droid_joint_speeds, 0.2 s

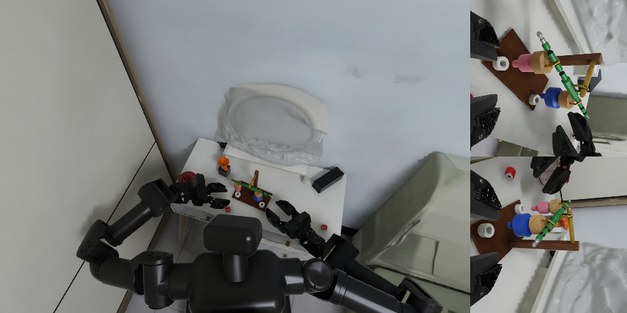R joints 78 -62 -35 -154 -45 -2 -10, 327 -166 86, 79 55 -27, 57 -82 1, 42. L joints -39 61 -39 -130 56 41 -31, 390 34 77, 17 -84 -51, -98 -21 2, 44. Camera -157 -5 1175, 57 0 -82, -3 -100 -2

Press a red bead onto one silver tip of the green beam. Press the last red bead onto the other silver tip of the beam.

[0.24, 0.27, -0.44, 0.23, -0.03, -0.12, 0.70, 0.50, 0.02, 0.17, -0.05, -0.15, -0.08, 0.05, -0.05, 0.46]
